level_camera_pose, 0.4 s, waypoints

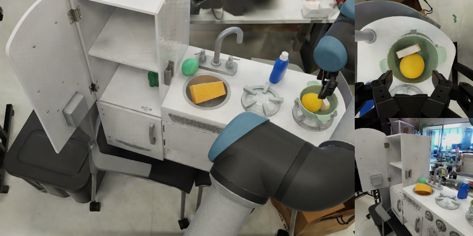R 430 909 748, -1 100 1, -16 0 -99, 66. Camera 1138, 0 82 57, 100 0 0
R608727437499600501484500401066

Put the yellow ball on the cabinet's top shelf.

R608746437
